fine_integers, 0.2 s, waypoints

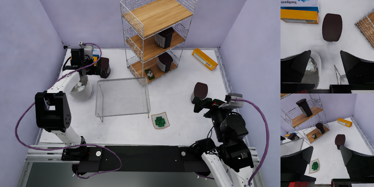R 182 -292 286, 100 2 -9, -1 -96 -27, 91. L 457 285 152, 75 -9 -66, -12 -99 1, 91. Camera -156 -10 940, 49 2 -87, 0 -100 -2
18169,-29231,28649,-21735,2751,-19736,9140,45744,28497,15155,28032,-1550,12745,9057

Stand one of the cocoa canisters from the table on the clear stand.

18168,-29260,28685,-21723,2769,-19758,9140,46583,27197,14600,27446,-2619,13319,9109
